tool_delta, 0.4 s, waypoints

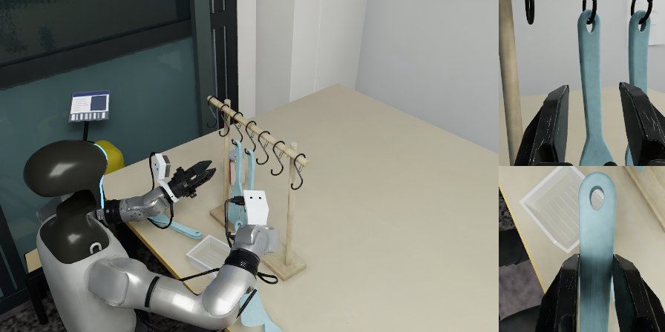R -18 788 835, -28 65 70, 96 20 20, 20. L -101 713 1025, 84 -43 32, 35 -1 -94, 32. Camera 957, 0 57 82, 100 0 0

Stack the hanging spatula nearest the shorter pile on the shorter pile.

R403507528513477478480 L478501559516508509501
